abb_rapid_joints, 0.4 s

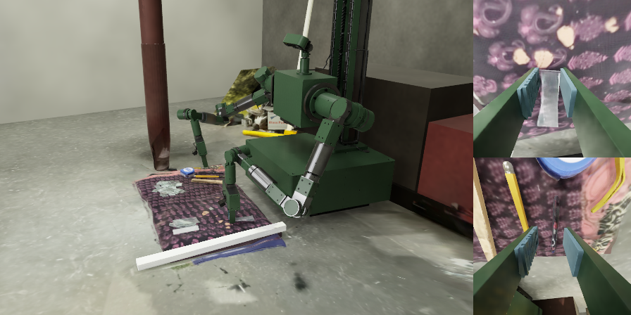R joints 138 -45 -129 -98 71 117 47, 342 -413 61, -20 3 -98, -16 -99 0, 32. L joints -116 -85 152 -105 -29 110 -62, 385 138 18, -3 -4 -100, -14 -99 4, 26. Camera 900 1614 861, -32 -88 -34, -94 34 0
T_ROB_R: MoveAbsJ [137.5,-44.9,-129.3,-97.7,71.3,117.3,47.2], vmax, fine, tool0;
T_ROB_R: g_MoveTo 32.5;
T_ROB_L: MoveAbsJ [-115.9,-85.4,151.9,-104.8,-29.3,110.2,-62.4], vmax, fine, tool0;
T_ROB_L: g_MoveTo 25.8;

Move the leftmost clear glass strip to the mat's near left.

T_ROB_R: g_MoveTo 32.2;
T_ROB_L: MoveAbsJ [-114.8,-86.2,150.7,-104.4,-27.8,110.8,-60.9], vmax, fine, tool0;
T_ROB_L: g_MoveTo 38.8;
